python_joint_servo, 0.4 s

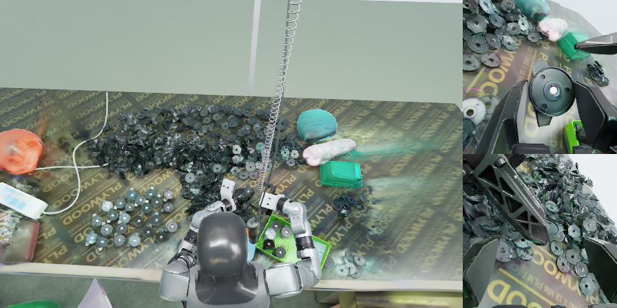R joints -27 -34 -2 -2 -2 -1 58, 335 -110 146, 55 74 -37, 80 -35 49, 78. L joints -43 7 -18 -1 -48 44 3, 351 -81 136, 61 -74 -27, -59 -65 48, 42. Camera -143 1 1114, 57 -2 -82, -2 -100 1
right.servo_j([-0.474, -0.587, -0.040, -0.043, -0.032, -0.025, 1.019])
right.gripper.move(0.078)
left.servo_j([-0.747, 0.126, -0.311, -0.017, -0.830, 0.768, 0.053])
left.gripper.move(0.042)

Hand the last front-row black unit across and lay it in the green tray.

right.servo_j([-0.613, -0.487, 0.082, 0.138, -0.129, -0.055, 0.940])
left.gripper.move(0.000)
